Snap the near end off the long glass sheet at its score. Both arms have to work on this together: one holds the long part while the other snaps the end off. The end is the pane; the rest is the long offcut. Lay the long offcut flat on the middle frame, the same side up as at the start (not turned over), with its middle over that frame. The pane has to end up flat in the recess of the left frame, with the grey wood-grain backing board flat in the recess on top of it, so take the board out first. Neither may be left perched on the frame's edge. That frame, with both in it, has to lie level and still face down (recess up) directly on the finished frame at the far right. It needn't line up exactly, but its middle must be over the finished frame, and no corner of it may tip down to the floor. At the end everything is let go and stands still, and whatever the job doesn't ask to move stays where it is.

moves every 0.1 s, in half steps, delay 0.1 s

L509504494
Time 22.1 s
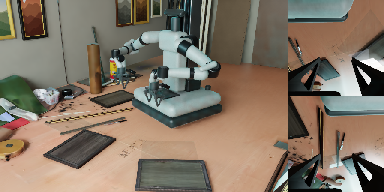C520 R458658735496600499555502416089e481600817 L514660657498600499555500416090e598602646

R504500501 L519510485496502497500
R504500501 L541520475495504495500e522452490
L555528468495506495500e531440490
L549522467493504495500
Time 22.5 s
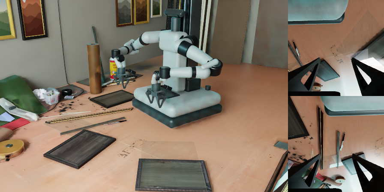C520 R458658735496600499555502416089e481600817 L521663651500600494553495415090e601596645

L552526473495506495500
L556528476497508495500
L569538468494508491500
L551532487500504492500
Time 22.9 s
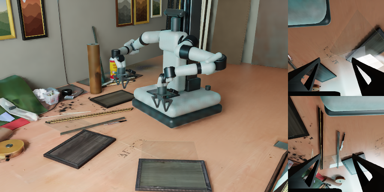C520 R458658735496600499555502416089e481600817 L529666644501599487548489413090e606593646

L553534490502502492500
L556528476499504496500
L562532463495504495500
L545528480497502493500
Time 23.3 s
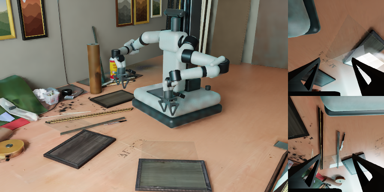C520 R458658735496600499555502416089e481600817 L539672640504599487545487412090e612599652

L540528483497502495500
L548530475493504497500
L556538476494502497500
L554548494499502496500
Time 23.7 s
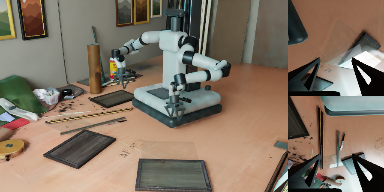C520 R458658735496600499555502416089e481600817 L550679635507598480541479411090e616609661

L552552494498504498500
L545546498498502498500
L540546506500500500500e526494523
L537546507498504500500e533460498
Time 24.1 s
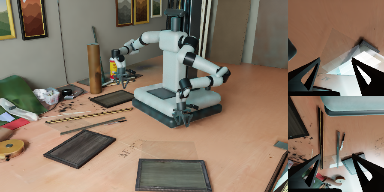C520 R458658735496600499555502416089e481600817 L557687634508598479541478412090e620615669

L544546502497506495500
L529532510501504496500
L519524506500502498500
L517520495496502499500
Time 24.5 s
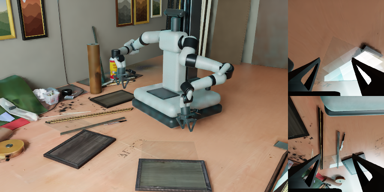C520 R458658735496600499555502416089e481600817 L564695635509597477538475411090e624611670

L517520497
L520522504500502498500
L515516499
L511512498
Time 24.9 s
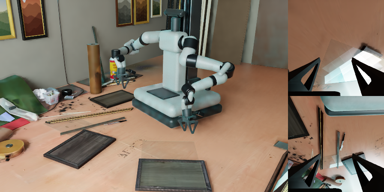C520 R458658735496600499555502416089e481600817 L567698634510596475535473410090e625610670

L504508499
L504508501
L504508499498500500500
L507508497
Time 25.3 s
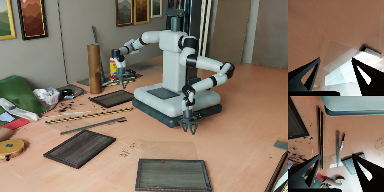C520 R458658735496600499555502416089e481600817 L568699634510596474535472411090e625611672

L506508499
L506508499
L504506501
hold
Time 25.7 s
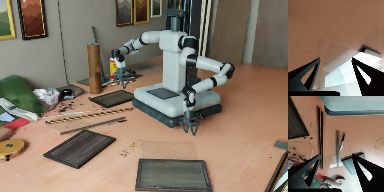C520 R458658735496600499555502416089e481600817 L569700634510596474535472411090e626612673

hold
hold
L499516496
L499528494
L502544490
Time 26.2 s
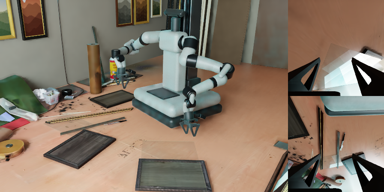C520 R458658735496600499555502416089e481600817 L570704636510597476536474411090e625612671

L496548481
L498538479
L496522477
L495510471
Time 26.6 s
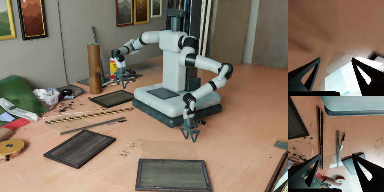C520 R458658735496600499555502416089e481600817 L570713635510597477537475410090e622611667

L498504469
L508500471
L515498476
L521498477
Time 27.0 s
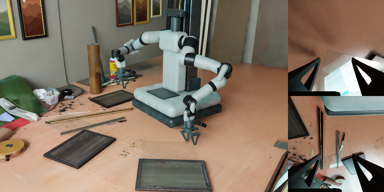C520 R458658735496600499555502416089e481600817 L571713629509596475536473411090e621609664

L528502483
L530500479
L529498475
L527500477
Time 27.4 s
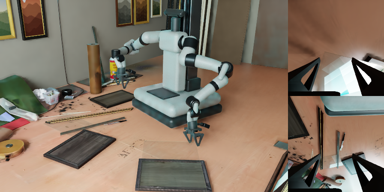C520 R458658735496600499555502416089e481600817 L576714627510597476537474411090e622608665

L527500477
L527498477
L527498477
L518492489
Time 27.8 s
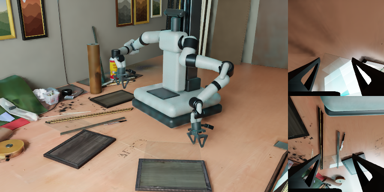C520 R458658735496600499555502416089e481600817 L580714623510596475535474410090e624609667

L513486498500498500500
L512468502506490501500
L507454507509484504500
L507440493513478507500
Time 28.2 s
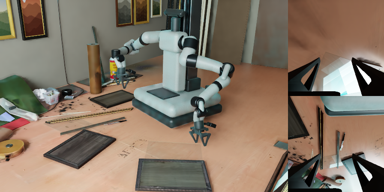C520 R458658735496600499555502416089e481600817 L583706622510597480543478413090e626612673

L509432485517476509500
L509432475515476509500
L510438478515476507500
L506466489509486504500
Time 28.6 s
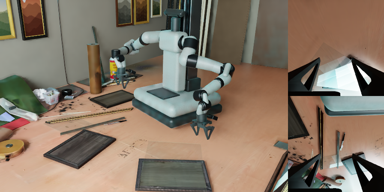C520 R458658735496600499555502416089e481600817 L585693617507599490557488419090e626612675

L501488494
L499502504
L499502506
hold
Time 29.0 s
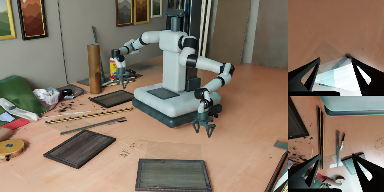C520 R458658735496600499555502416089e481600817 L585692617507599490558488419090e626612674

Le503492496
Le503492496
L507500497
L503498493
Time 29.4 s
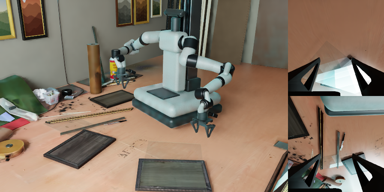C520 R458658735496600499555502416089e481600817 L584693618506600493558491419090e626612674

L501498496
hold
hold
hold
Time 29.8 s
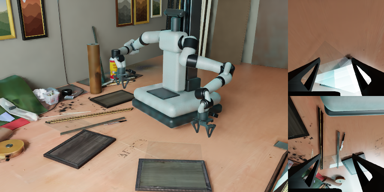C520 R458658735496600499555502416089e481600817 L585693618506599492558490419090e626612674

hold
hold
hold
L496500499500500502500e500500500
L484500497500498508500e500502502
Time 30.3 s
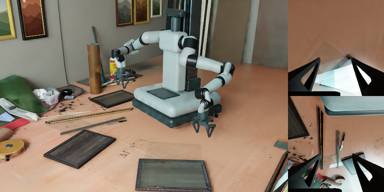C520 R458658735496600499555502416089e481600817 L584693618505600492559491419090e626612674

L467500494499496518500e497506504
L449498490499492528500e497510507
L432492485497490536500e494514509
L419484476496486544500e492518509
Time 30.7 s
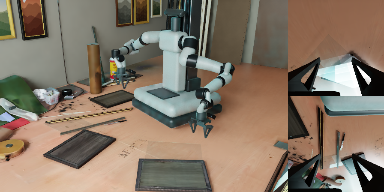C520 R458658735496600499555502416089e481600817 L574692616485599491563502423090e626614675

L408474470496482552500e490522510
L401462463495478558500e488524512
L393444451492476564500e486528511
L394424439489472567500e481530513
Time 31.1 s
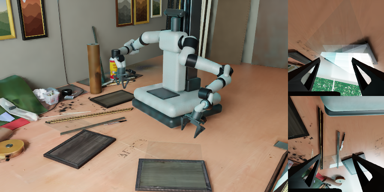C520 R458658735496600499555502416089e481600817 L556685609453587484568524431090e624617677

L402404426488464573500e477532512
L415388414489460577500e473534513
L436376406491456580500e468536510
L463364395492450582500e464538509
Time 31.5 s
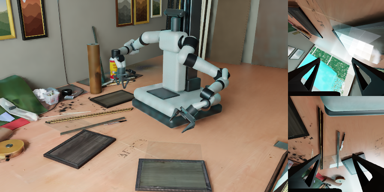C520 R458658735496600499555502416089e481600817 L538659590421544457562561450090e618625680

L492360391494444584500e459538511
L525370391498440585500e455538510
L557386395504438584500e451538509
L584410400509436583500e446536506
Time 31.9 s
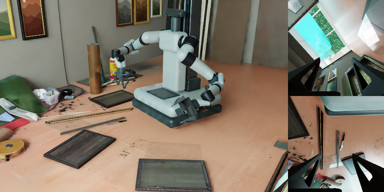C520 R458658735496600499555502416089e481600817 L546633567436499423532590471090e610632682

L603440410514436584500e442534503
L612480424521438583500e438532502
L613518440527438581500e435528502
L600554458536442580500e433526501
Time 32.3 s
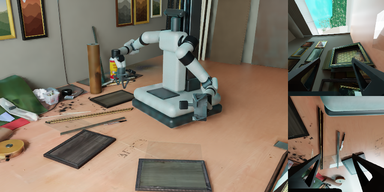C520 R458658735496600499555502416089e481600817 L570631552482489402484598492090e598637682

L578586476540448577500e433522499
L554612492543454573500e431516499
L523630508547460572500e431514499
L489636524550466571500e433510499
